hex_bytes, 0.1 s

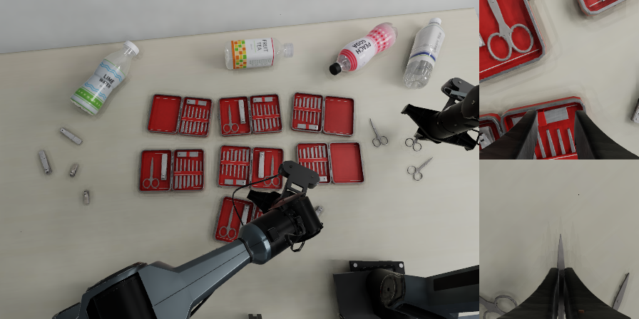R 452 654 229, 11 99 11, 81 -2 -58, 5. L 91 650 44, 4 99 13, 90 2 -43, 28. Camera 702, -1 97 24, 100 1 0

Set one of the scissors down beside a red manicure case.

7AD7BD7DE8067FC7D2FFF7FA7A57F48067F97C3B8A
